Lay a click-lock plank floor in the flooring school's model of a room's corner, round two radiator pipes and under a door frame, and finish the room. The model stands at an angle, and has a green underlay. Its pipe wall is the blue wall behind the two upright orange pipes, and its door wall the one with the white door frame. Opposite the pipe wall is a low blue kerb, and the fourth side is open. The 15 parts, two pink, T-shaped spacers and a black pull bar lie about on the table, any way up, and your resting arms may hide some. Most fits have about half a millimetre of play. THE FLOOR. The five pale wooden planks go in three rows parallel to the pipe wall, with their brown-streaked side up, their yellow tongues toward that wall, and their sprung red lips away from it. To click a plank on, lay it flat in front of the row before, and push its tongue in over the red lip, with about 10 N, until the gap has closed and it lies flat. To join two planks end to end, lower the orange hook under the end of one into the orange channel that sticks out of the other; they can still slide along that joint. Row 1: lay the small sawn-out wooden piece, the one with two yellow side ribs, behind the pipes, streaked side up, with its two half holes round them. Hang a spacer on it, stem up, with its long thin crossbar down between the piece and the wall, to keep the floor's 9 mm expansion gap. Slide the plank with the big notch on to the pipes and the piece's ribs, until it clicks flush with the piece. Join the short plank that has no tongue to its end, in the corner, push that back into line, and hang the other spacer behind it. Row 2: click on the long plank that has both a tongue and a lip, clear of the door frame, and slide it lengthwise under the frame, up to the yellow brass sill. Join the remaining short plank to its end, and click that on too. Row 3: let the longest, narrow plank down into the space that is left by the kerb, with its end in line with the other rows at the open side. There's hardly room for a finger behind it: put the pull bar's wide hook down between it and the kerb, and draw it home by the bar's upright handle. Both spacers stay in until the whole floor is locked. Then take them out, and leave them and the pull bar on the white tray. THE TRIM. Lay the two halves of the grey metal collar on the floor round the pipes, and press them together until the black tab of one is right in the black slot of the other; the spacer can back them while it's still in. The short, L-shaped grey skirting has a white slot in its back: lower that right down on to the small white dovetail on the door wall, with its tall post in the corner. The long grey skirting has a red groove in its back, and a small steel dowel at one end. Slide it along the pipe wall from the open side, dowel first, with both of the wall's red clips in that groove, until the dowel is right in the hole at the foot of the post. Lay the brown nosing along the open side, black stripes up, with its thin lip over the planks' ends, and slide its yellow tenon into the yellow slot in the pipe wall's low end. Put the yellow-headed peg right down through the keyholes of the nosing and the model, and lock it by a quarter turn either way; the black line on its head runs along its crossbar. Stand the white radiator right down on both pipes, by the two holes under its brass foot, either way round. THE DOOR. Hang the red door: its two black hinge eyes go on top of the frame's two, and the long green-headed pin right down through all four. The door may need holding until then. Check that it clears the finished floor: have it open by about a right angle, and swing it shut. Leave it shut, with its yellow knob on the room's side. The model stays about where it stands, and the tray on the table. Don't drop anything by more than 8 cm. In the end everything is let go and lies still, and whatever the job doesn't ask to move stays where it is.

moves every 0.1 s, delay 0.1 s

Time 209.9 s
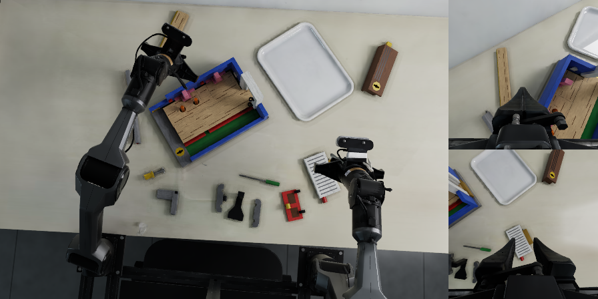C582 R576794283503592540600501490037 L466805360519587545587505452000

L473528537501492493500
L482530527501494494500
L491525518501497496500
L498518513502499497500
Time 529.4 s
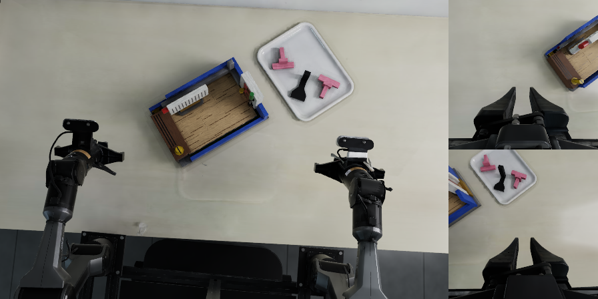C582 R576794283503592539600501491025 L420794294504592540600500491029

done
